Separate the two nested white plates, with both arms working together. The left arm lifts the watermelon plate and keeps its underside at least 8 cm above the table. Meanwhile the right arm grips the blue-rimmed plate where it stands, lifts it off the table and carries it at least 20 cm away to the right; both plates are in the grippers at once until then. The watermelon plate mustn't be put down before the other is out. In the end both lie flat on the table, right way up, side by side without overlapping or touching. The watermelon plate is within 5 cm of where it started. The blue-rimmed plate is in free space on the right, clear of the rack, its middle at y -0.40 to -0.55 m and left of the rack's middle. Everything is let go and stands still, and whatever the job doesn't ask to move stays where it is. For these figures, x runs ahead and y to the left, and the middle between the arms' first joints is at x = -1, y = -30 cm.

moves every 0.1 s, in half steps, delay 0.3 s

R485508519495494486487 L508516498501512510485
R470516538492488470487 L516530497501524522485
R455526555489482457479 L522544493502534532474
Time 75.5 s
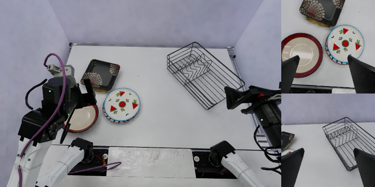C559 R580614324486500599597517514093 L440646338501552585599487507093

R446530563489478451487 L524542495504540536484
R444530562493476448478 L520534497510538537473
R447520557497476450486 L516530501512536537483
R447514553503472452478 L518528499512538539473
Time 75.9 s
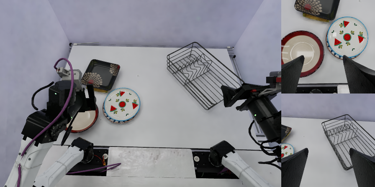C559 R576617329481508598598507519073 L443653336506556583600496495069

R445514551503470454487 L516528499512536537484
R441516550505468454479 L516528499512536537474
R437518548507466455487 L516530497512536537484
R435520544507466455491 L518532497512536537488
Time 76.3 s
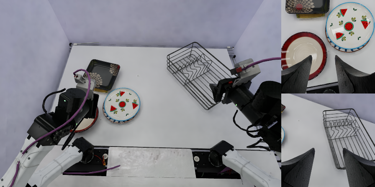C559 R568625338473523593594484531048 L447660334515557581595514473038

R435522544509466455500 L518532497512536537500
R434522542509464457500 L518534499512536535500
R434524540512464459500 L516532499512534535500
R434526538512462461500 L518532501512536535500
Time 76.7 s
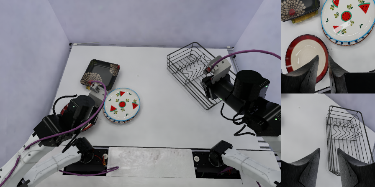C559 R559632345464534587581465547032 L450667331522560577583531453018

R432528534512460461500 L520532499512538535500
R430532532512460461500 L522536501512538535500
R430528528514458465500 L522538503510538535500
R428532527514458465500 L524538505510538535500
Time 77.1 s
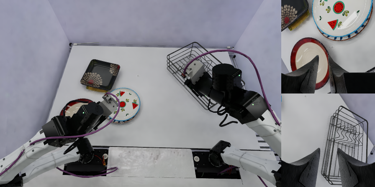C559 R549641351459546579561450561032 L453674329526563573564545438017

R427536525512458465500 L526538506510538535500
R427538521512456467500 L531542508508540534500
R427540519512454467500 L531544508508542534500
R429538516514454471500 L533544510506542534500
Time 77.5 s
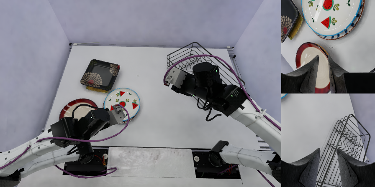C559 R540650355455556570536440571032 L456681328528567569542556428017

R433536512512456473500 L535540512506542530500
R446524509513464481500 L533530510505536522500
R464504506511476491500 L533530512505534520500
R478488505512486499500 L531528512505532518500
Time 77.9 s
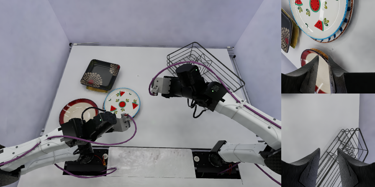C559 R530660357452565560509436576032 L458689329527572564516562423017

R484480505510492503500 L529530514503530518500
R486482503508494505500 L525528514503528516500
R488484503506496506500 L523520515505524512500
R488484503506496506500 L521516513504520508500
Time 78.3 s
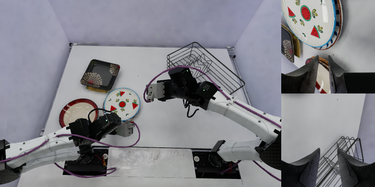C559 R526664357451568555495435575032 L462694330528575560496563423017

R490484503506498506500 L521514511504518506500
R492488500504498504500 L519514511502516506500
R496490500 L517516511502516508500
R500494500 L515512509502514506500
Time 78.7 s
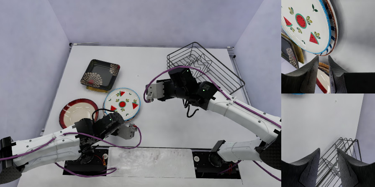C559 R525663358450566556495433574032 L464698331527577557483562424017

R502496500 L510508505502510504500
R502496500 L508504503502506500500
R502496500 L506502504
R502496500 L506502504
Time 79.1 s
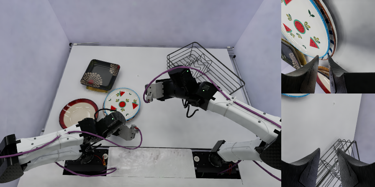C559 R524662358449565556495432573032 L465700333527579555475561425017

R502496500 L504502502
hold
hold
hold
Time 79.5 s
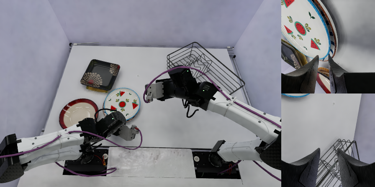C559 R524662358449565556495432573032 L466700333528578555474562426017

hold
hold
hold
L500508504498498502500
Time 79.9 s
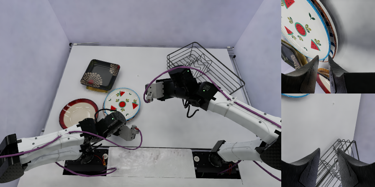C559 R524662358448564556495432573032 L466701333528578555474562426017

L500516508498496504500
L501520510496496506500
L501520510497496508500
L503514510498496504500
L504508508
L504504508500498500500
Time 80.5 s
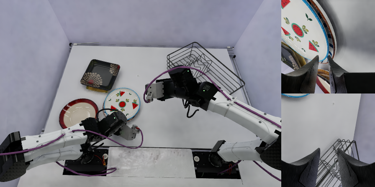C559 R524662358448564556495432573032 L466703334525580554473560425017

L504504506500498502500
L502508504
L502508504
L502506506500498502500
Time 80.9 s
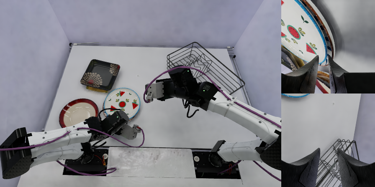C559 R524662358448564556495432573032 L466705335523581554472558423017

L502504506
L502510508498498502500
L503510510498496502500
L505512510
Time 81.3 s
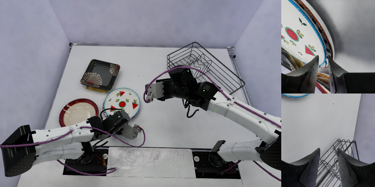C559 R524662358448564556495432573032 L466707335521582553471557423017

L506514508498496502500
L502512500
L498510494
L496508492498498502493
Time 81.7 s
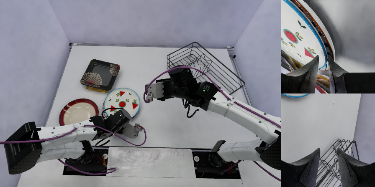C559 R524662358448565556495432573032 L467708337519582553472557422017

L494508492496498502493
L496508492496498500494
L498504494
L498504494
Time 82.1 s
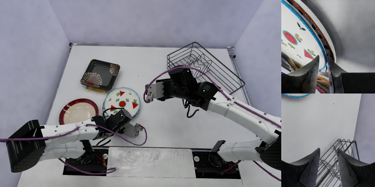C559 R524662358449565556495432573032 L467709337519582553472557422013

L498502494
L498502494
L498502496
L498502496498498500491
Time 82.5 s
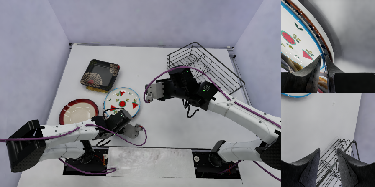C559 R524662358449565556495432573032 L467710337519583553472556422009

L498502496498498502491
L498502496498498502492
L498502496
L496502498
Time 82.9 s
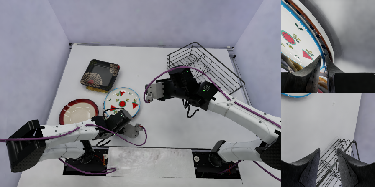C559 R524662358449565556495432573032 L467710337519583553473556422009

L496502498
L496502498
L496502498
L496502498
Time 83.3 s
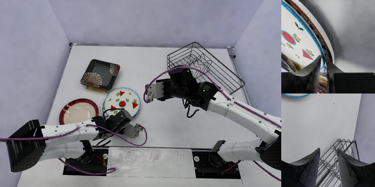C559 R524662358449565556495432573032 L467710337518582554473557422009

L496502498
L496502498
L496502498
L496502498
L496502498
L496502498
L496502498
L498502498
hold
L500488498504504502492
L502474498506504502492
L506448498512504499492
L510426499516504495492
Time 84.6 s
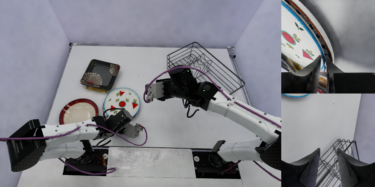C559 R524662358448565556495432573032 L467710337518583553473556422009

L518402503521502491492
L525382512529500484493
L529386520531498484494
L527382522533498484495
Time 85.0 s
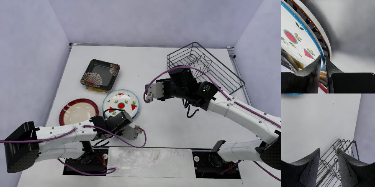C559 R524662358448565556495432573032 L465706333516584552469554422008

L528374526537498482495
L528364532543494477495
L519350543546494473495
L505348548548492473495
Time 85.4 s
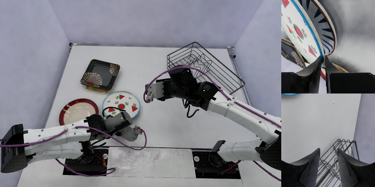C559 R524662358448565556495432573032 L466697331517583553467555424006

L497366548545490475495
R485526491502486492500 L477376554541492479495
R471550482503472484500 L460386559539494484495
R460574472503458476500 L448396561535494484495
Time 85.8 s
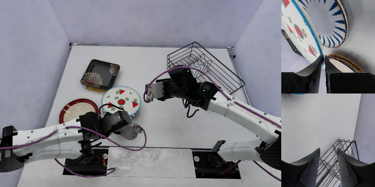C559 R524662358448565556495432573032 L467685331521578558469562428006

R454598465502450468500 L449402557533500484495
R456612463502448464500 L465412552531506484495
R458610463504446466500 L475418552529512486495
R456604463504444468500 L501420548531514486495
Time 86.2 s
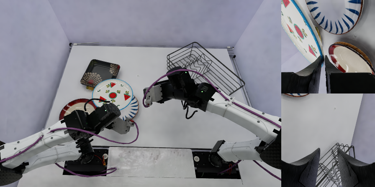C559 R521664356446566552484431571032 L456678335518575564475566429006

R456600463504444470500 L521422545531516488495
R452602465504444468500 L537420542535518486495
R454606467504444468500 L539418542537514484495
R468586474503458476500 L535416544539510484495
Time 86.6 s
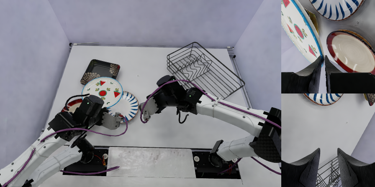C559 R514677351446575539457436564032 L446677337516576563478565427006

R471576480503462480500 L531414546539506484495
R471564484503466484500 L529418544539504482495
R469564484503466482500 L525428543535500482495
R473560486501470484500 L520444539529498482495
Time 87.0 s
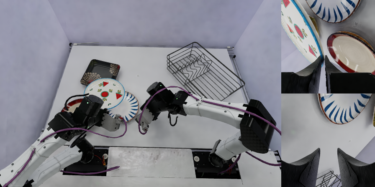C559 R508689348449582528436443551032 L448676336520577561473564428006

R473542490503474488500 L520458533523496485495
R472526496504478494500 L520466527517498487495
R472522498504482496500 L515472523515496487495
R476524495502484496500 L515478517511498489495
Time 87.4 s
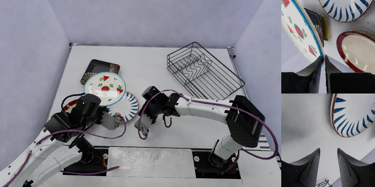C559 R505698346454586521425449542032 L449670339523571567473571435006

R480526495500484494500 L513484513507498490495
R482526493500484494500 L510492507504500494495
R482524493500484494500 L506498504
R487524491500486494500
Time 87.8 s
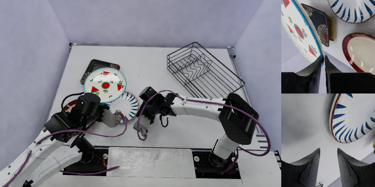C559 R502700346454587520421450536032 L450667341524566571476575439006

R491520491500490496500
R493516490498492496500 L500504498
R495514490498494498500 L500504498
R495514490498494498500 L500504498
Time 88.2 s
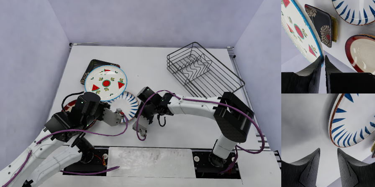C559 R500702347455587518419451533032 L451666342525564573477577440006

R497514490498494498500
R497514490498494496500
R500512492
R502508496
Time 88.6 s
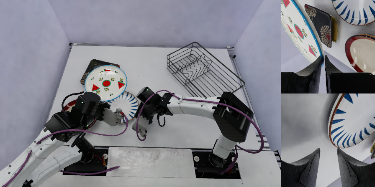C559 R499702347455587518419451532032 L451666342525564573477577440006

R502502498
hold
hold
hold
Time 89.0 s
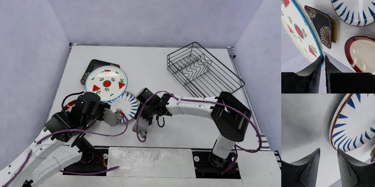C559 R499704346455588516417453530032 L452666342526564572477577440006

hold
R494504498500500502500
R484510499502498504500
R478516499
R476522501
R482518503
R484512507502500504494
R486510507502500504494
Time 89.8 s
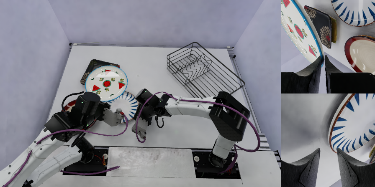C559 R497705345455588516417452529032 L452666342526564572477577440006

R486512507
R488510507
R488512505502500504493
R488510505502500504493
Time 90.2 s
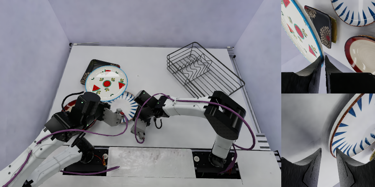C559 R496708346455588515417452529026 L452666342526564572477577440006

R490508505502500504491
R494508502502500502495
R496504500
R496504500
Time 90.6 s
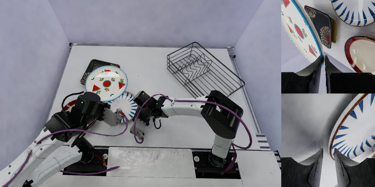C559 R495710346454588516417452528019 L452666342526564572477577440006

R498504500
hold
R500504502500500500484
R502504500500500500484
